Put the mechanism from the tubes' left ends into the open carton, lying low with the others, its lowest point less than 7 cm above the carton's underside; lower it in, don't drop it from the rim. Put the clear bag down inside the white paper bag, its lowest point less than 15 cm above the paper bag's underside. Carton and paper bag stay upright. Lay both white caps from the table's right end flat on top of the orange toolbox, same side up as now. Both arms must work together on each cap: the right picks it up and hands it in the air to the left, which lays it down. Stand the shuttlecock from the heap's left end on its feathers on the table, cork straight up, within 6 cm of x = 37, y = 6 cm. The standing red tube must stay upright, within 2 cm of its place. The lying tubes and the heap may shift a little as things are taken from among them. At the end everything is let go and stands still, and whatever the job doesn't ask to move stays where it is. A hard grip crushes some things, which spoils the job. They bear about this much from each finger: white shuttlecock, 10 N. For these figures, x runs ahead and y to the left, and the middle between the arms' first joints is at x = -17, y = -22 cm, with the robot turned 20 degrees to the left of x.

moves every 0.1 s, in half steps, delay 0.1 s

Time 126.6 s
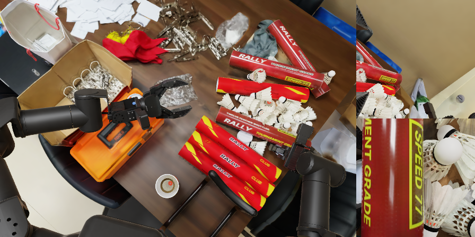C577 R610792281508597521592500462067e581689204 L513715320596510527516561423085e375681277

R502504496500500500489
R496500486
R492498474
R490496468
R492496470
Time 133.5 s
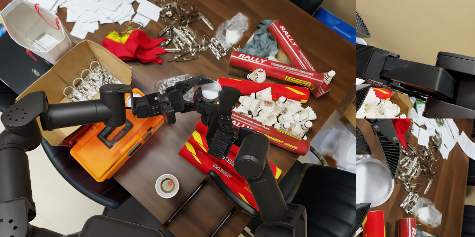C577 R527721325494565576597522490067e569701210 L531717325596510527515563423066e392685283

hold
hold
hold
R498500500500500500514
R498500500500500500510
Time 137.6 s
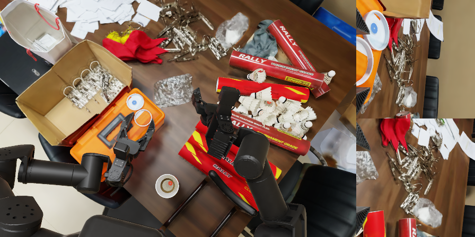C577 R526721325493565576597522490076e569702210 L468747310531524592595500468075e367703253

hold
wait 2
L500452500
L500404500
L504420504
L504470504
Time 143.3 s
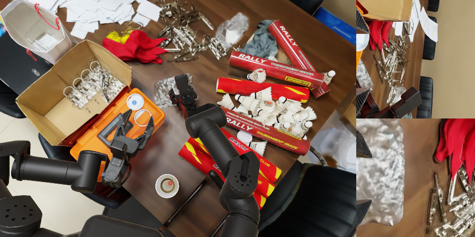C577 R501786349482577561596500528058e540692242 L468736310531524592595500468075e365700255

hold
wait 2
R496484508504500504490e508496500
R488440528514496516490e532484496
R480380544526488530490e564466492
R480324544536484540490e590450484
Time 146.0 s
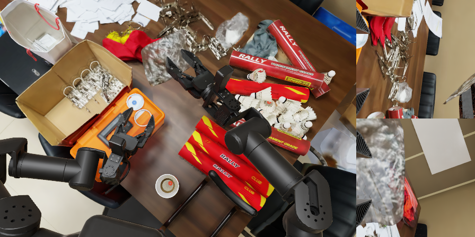C577 R495700350435509575573534559058e575669228 L469735312536528589593496464075e364696257

L518458528484514482500e482448524
L516446530484512480500e478442522
L514436532484512478500e476438518
L510424532484510474500e474434510
L502414532486508470500e472434504
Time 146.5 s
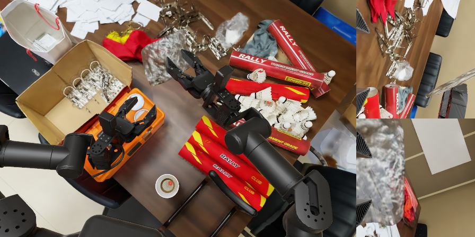C577 R495700350435509575573534559058e575669228 L473723319552535578585471456075e358681262

L500406530488506468500e472438496
L494404532488502470500e474444490
L492402528490500468500e476450486
L488402526494500468500e478456484
L486414520496500472500e480464482
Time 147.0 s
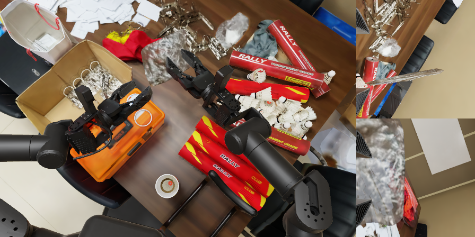C577 R495700350435509575573534559058e575669228 L472700326564527572571443459075e352668260

L486426518498498476500e484474484
L488444512498498482500e490484488
L492466506500498490500e494490492
L498482502e498496498
L502494498
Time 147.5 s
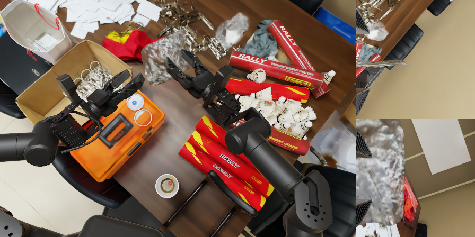C577 R495700350435509575573534559058e575669228 L470689329565520573564434461075e349663257

hold
hold
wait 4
L514504514500500500460
L524508526500500500460
L524508530500500500463
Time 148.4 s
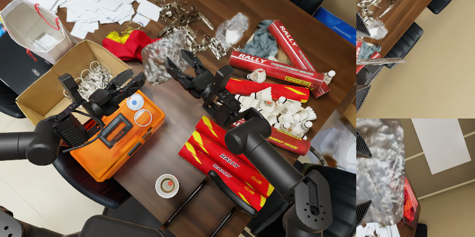C577 R495700350435509575573534559058e575669228 L472689331566519573563433460049e350663259

L512504520500500500481
L508502516500500500491
L510504516
L514504514
L512504512
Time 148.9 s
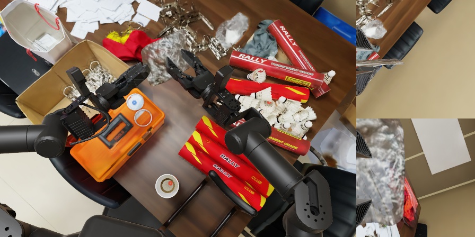C577 R495700350435509575573534559058e575669228 L476691335566519573563433461030e354665264

L508502512
L506502512
L508500510
L508502510
L504502508
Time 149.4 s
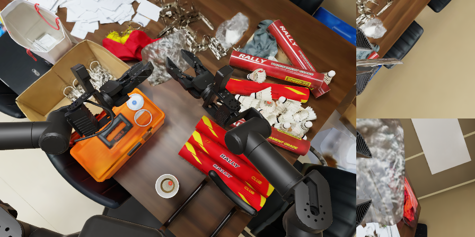C577 R495700350435509575573534559058e575669228 L478691337566519572563433460030e356666266

L500500504500500500470
L500500502500500500470
L498500504500498500479
hold
hold
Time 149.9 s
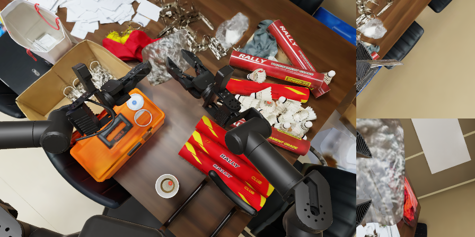C577 R496700350435509575573534559058e575669228 L478692337566520573563433461000e357666267

hold
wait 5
R500502500500498500514
R500502500500498500513
R500502500500500500510
hold
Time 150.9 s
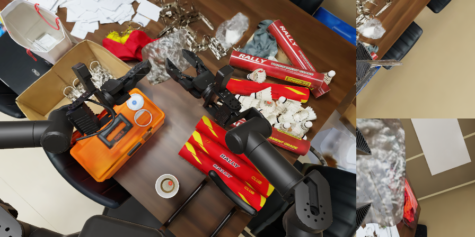C577 R495700350434509575573534560069e575669228 L478691338565519573563433461000e357666267

hold
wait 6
L496504506498500502500e500496500
L482512528496494512500e500488502
L458518558494484524500e502478506
L430518582492476534500e502466508
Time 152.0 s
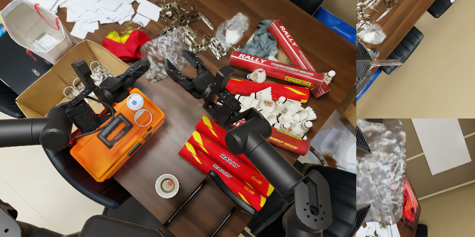C577 R495701350434509575573534560070e575669228 L474694344560527576571438466000e357663267

R500496502 L404506594490472540500e500456506
L376484600488466544500e498450502
L352458596486460544500e498446498
L338430580486458540500e496442494
L330406558488460538500e494440488
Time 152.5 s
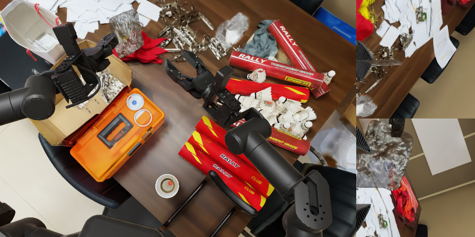C577 R495701350434509575572534560070e575669228 L441691366518555582595469500000e356651267

L330388532488462534500e492442482
L340378508488464528500e492448480
L356376490490468522500e492454478
L376384478492474516500e492462478
L398402472494480512500e492470478
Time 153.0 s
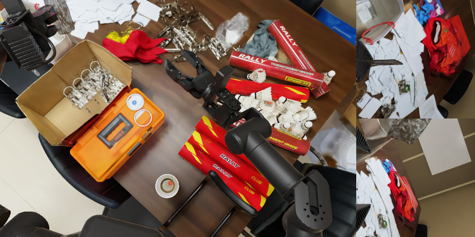C577 R495700350434509575573534560070e575669228 L402663367479564574595495531000e355639263

L426426474496486508500e494478482
L456456482498492504500e496486490
L482484492e498494496
L494500498
L498504498
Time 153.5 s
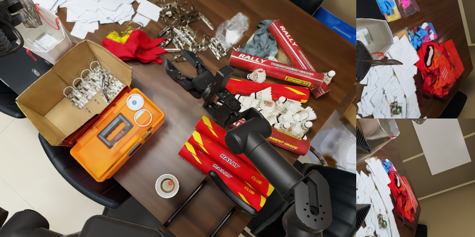C577 R495700350434509575573534560070e575669228 L392652363472564572593499537000e354636260

L498504498
L498504498
L498504498
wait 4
L486526508494496498500
L474552516490494496500
L468568520490492496500
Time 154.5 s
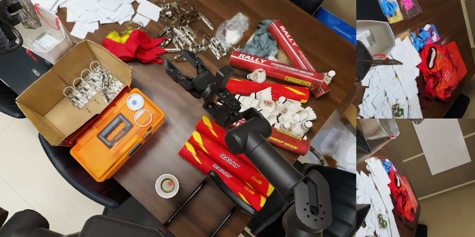C577 R495700350434509575573534560070e575669228 L389657364471567569592499539000e353636261

L478544512494494498500
L480544512494494496500
L476556518492492494500
L468570518488490496500e506496506
L480544512492494498500e504490502
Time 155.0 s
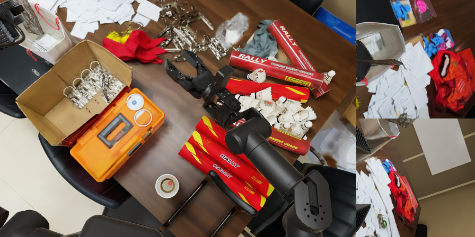C577 R495700350434509575573534560070e575669228 L383672368470573561589499545000e354638262

L484538512494494498500
L484552518494492494500
L478572518490490494500
L486548512492494498500
L490546512492494498500
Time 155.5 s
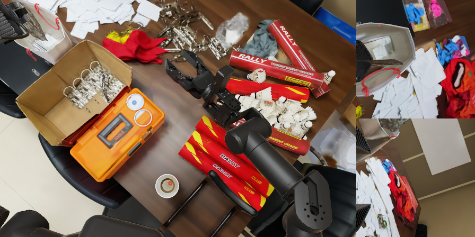C577 R495700350434509575573534560070e575669228 L378684371468578555586499551000e356638264

L490558518492492496500
L484574518490490496500
L490548512494494496500
L490548512494494496500
L490560518492492496500e526494524
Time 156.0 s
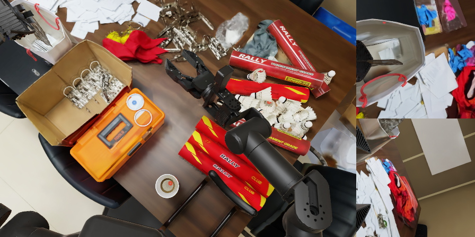C577 R495700350434509575573534560070e575669228 L376696375469582548583498556000e360639269

L484574518488490496500e534498532
L486544510492494500500
L486546510498496500500
L490562516
L484576516498496502500
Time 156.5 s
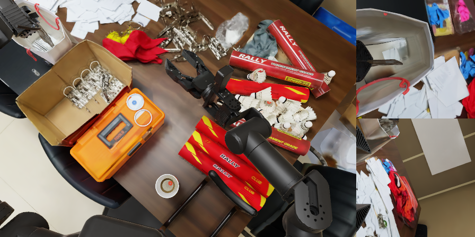C577 R495700350434509575573534560070e575669228 L373710379469585543580499560000e365640274

L488548508
L490548510500496502500
L488560516
L486572512498496502500
L488548508
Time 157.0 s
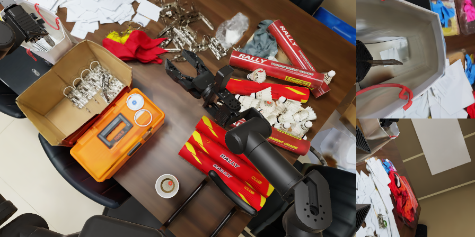C577 R495700350434509575573534560070e575669228 L370725383467585541578500563000e369644278

L494538508
L494536510
L492538508500498500500
L494530506
L496524504
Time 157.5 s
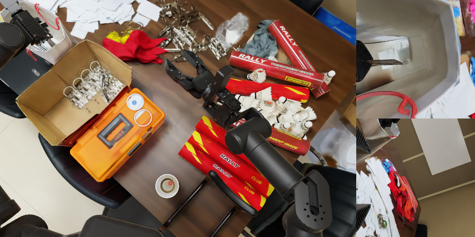C577 R495700350434509575573534560070e575669228 L368733385466585541577500564000e373649281

L498520504e504520504
L498518504500498500500e504520504
L498516502
L498514502
L502512504
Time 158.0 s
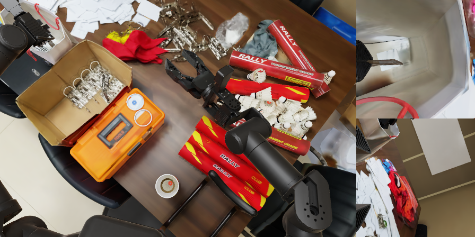C577 R495700350434509575573534560070e575669228 L367736386466585541576500565000e374652282

L502514504
L502514500
L502512496
L502512496
L504512496
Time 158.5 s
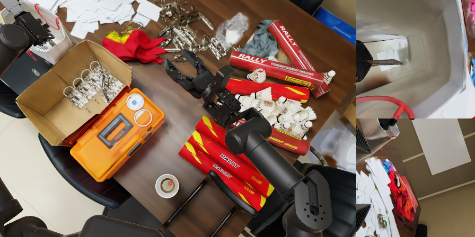C577 R495700350434509575573534560070e575669228 L367737387466584541576499565000e375652282

L504512494
L504510494
L504510494
L504510494
L504510494
L504510496
L504510496
L502510494
L502510494
L502510496498500500524
L502510496498500500524
L502508496498500500519
L502496502502500500507
L502496504
L500496504
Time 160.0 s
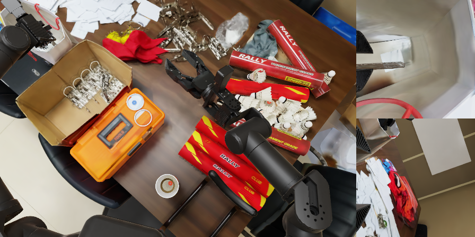C577 R495700350434509575573534560070e575669228 L367739385466585540576500564022e375652282

L498496502
hold
L510458490500504500500
L518418478500506500500
L524394476502508498500
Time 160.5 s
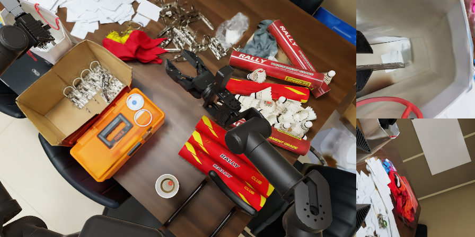C577 R495700350434509575573534560070e575669228 L368731383466585540577501563022e371649280

L528394476502510498500
L528394474502510498523
L526394474502510498523
L526394476502510498517
L526394478502508500507
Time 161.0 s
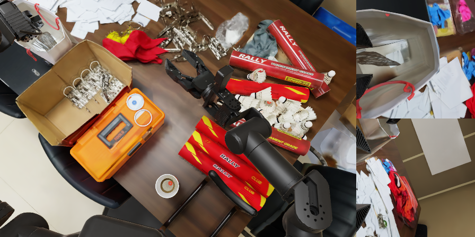C577 R495700350434509575573534560070e575669228 L374705376470585543582501557043e362641272

L518436488
L508478498
L500502496
L500502496
L500502496
L498502498
L498502498
hold
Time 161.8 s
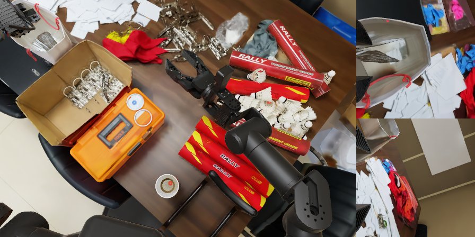C577 R495700350434509575573534560070e575669228 L376697374470584545583500555045e361639270

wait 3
R500506500498500498500e500500500
R498522500494500494500e498502502
R496540502492500488500e494504506
R496562504488502482500e490508508
R498582502482502476500e488510510
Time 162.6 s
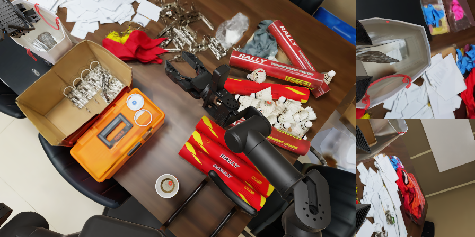C577 R495708350436519574576531557070e574670229 L376697374470585545583500555045e361639270

R504596500478502472500e486512512
R516604498478504468500e484514514
R528612494476504464500e482514514
R542616488474506460500e480516514
R556612484476508456500e478516514
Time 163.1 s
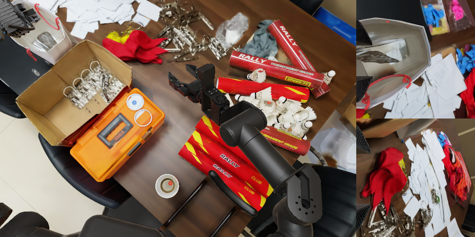C577 R501737349451554568586516549070e570673232 L376697374470585545583500555045e361639270

R566606478476508456500e478516514
R578598472474510456500e476516514
R588586470476510454500e476516514
R590572466478510456500e476516512
R590560460478510458500e478516510
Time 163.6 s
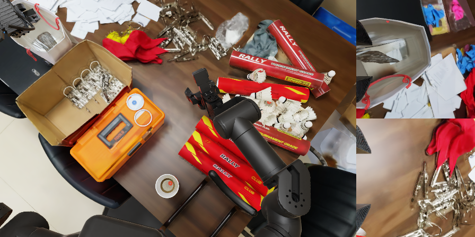C577 R523761341486582556591488540070e564677236 L376697374470585545583500555045e361639270

R588548458480508462500e480514510
R580534462482508466500e482512508
R572524464484506470500e484512508
R556516470486504476500e486510506
R542512476490504482500e490508504
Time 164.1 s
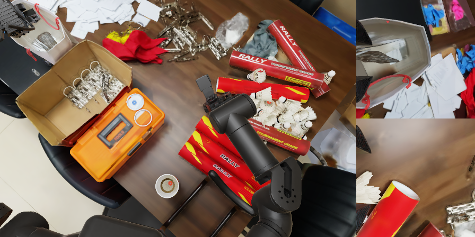C577 R544769331516590542586467539070e560679238 L376697374470585544583500555045e361639270

R522506486496502490500e494506502
R508504494e500502500
hold
hold
hold
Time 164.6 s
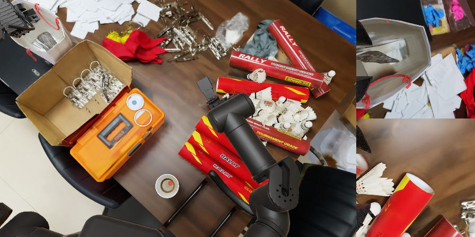C577 R547770330520590540585464539070e559680239 L376697374470585544583500555045e361639270

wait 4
R500510504500502498500
R502522508
R500530508498502498500
R502532506498502496500
R500530508
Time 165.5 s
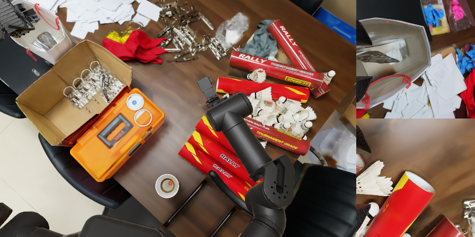C577 R548774332523589540585462537070e556681240 L376697374470585544583500555045e361639270

R500532506500502498500
R502526504
R500526504
R504526508
R506530508
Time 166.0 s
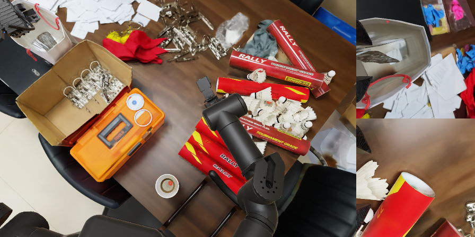C577 R548780334524589540585461536070e550684242 L376697374470585544583500555045e361639270

R506530508
R506530508
R506530508
R504522504
R502512500498500498495
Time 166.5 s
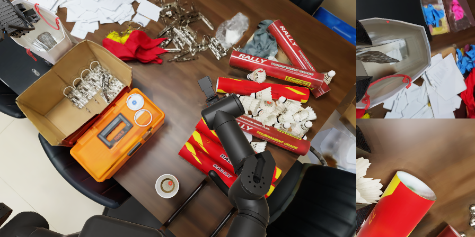C577 R550787337524589540585461536070e545685244 L376697374470585544583500555045e361639270

R500504500498500498495
R500504498500500498495
R500504496500500500495
R498506496498500500495
R500506496498500500495
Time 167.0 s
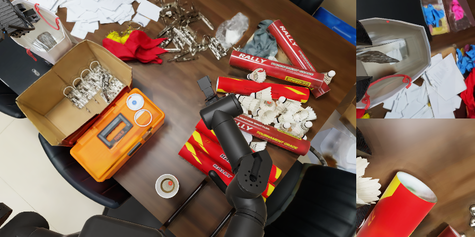C577 R550787337525589539585461536064e544686244 L376697374470585544583500555045e361639270

R500504496500500500495
R500504496500500500495
R502504496500500500495
R502504496498500500495
R502504496498502500495
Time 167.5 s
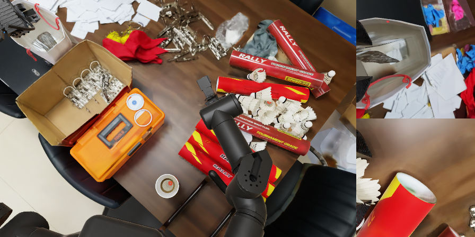C577 R550787337524589539585461536058e544686244 L376697374470585544583500555045e361639270

R502502496500502500495
R502502496500500500495
R502504496500500500495
R502502496500500500495
R502502496498500500495
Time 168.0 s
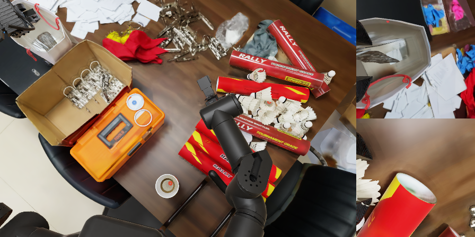C577 R549787337524588540585461536053e544686244 L376697374470585544583500555045e361639270

R502504496498500500495
R502490500500500498507
R500478500
R498468506
R494462514
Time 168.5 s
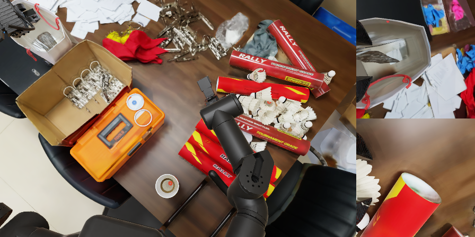C577 R550785336525589538584460536053e545685244 L376697374470585544583500555045e361639270

R494460516
R494462514
R496462514
R496462514
R496460514
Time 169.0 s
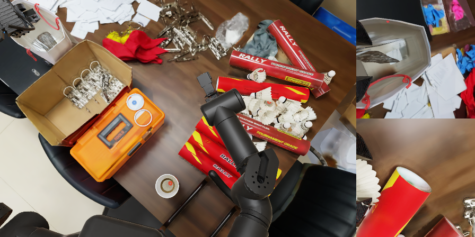C577 R549778337525589538584460536053e547681245 L376697374470585544583500555045e361639270

R494460514
R494462514
R494462514
R496472512
R498484510
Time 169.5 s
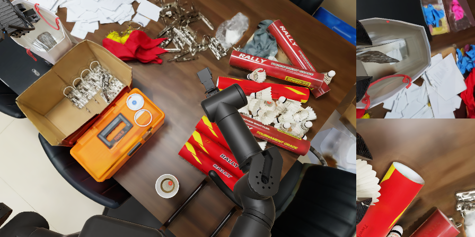C577 R549771339525589539584460536053e548678245 L376697374470585544583500555045e361639270

R498492506
R498492506
R498492506
R498492506
R498494504
R498496504
hold
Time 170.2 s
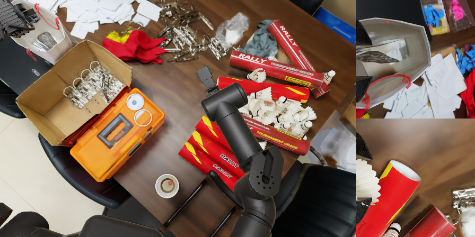C577 R549770339525589539584460536053e548678246 L376697374470585544583500555045e361639270

hold
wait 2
R494500502500500504500e498500502
R478498510504502510500e498500500
R458492524510506516500e498502500
R440486534514510524500e496504500
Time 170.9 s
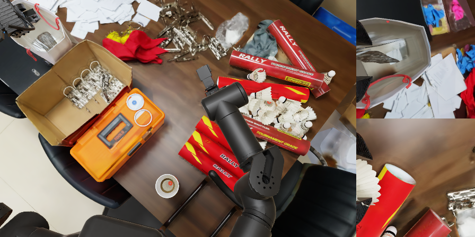C577 R544769342520589542587465533053e548678246 L376697374470585544583500555045e361639270

R424478542518516534500e496506498
R416464550520520542500e498508498
R416450558522526546500e498510498
R422434564524534552500e496510498
R436424566522540556500e498512496
